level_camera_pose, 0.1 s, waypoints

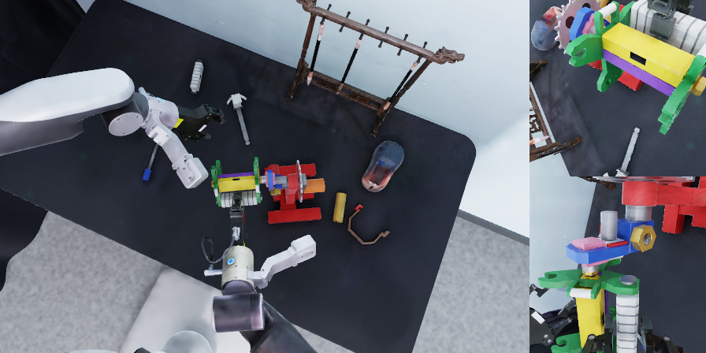R -55 831 143, -4 58 82, 8 81 -57, 28. L -117 814 313, 50 85 17, -70 51 -50, 42. Camera 1029, 0 97 24, 100 0 0
R486708286496558582508581443028 L471704328550585517430551450042

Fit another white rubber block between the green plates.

R487706282496558582508582443028 L468709333554580525450555432043
